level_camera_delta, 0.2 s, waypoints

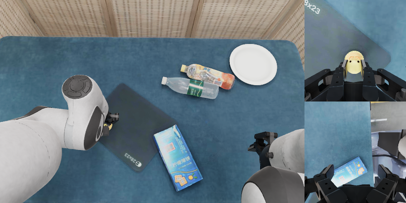R 263 574 40, -2 100 -3, -11 -3 -99, 85. L -165 808 219, 0 100 0, -100 0 -1, 25. Camera 867, 2 94 35, 100 -2 0

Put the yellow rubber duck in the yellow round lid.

L500502503500500500475
